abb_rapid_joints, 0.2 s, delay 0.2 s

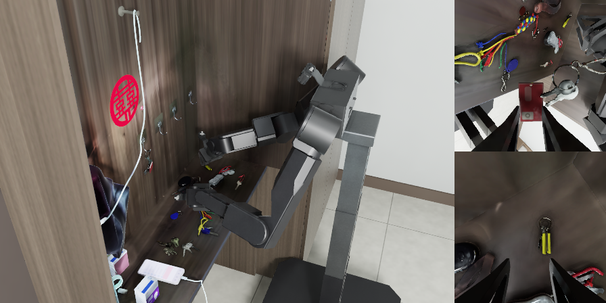R joints -37 5 46 -54 -49 -60 37, 555 -166 71, 45 -25 -86, -50 -87 -1, 44. L joints 19 -27 -27 83 90 25 -70, 407 138 139, 4 -78 -62, 24 -60 77, 25. Camera -212 1463 1355, 31 -76 -56, -93 -38 0
T_ROB_R: MoveAbsJ [-36.8,5.4,46.0,-53.9,-49.2,-60.3,37.2], vmax, fine, tool0;
T_ROB_R: g_MoveTo 44.3;
T_ROB_L: MoveAbsJ [18.6,-26.9,-26.7,82.8,89.8,24.7,-70.4], vmax, fine, tool0;
T_ROB_L: g_MoveTo 25.3;

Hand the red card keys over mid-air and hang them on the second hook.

T_ROB_R: g_MoveTo 46.2;
T_ROB_L: MoveAbsJ [17.5,-31.3,-27.5,86.1,105.6,18.8,-69.4], vmax, fine, tool0;
T_ROB_L: g_MoveTo 0.0;
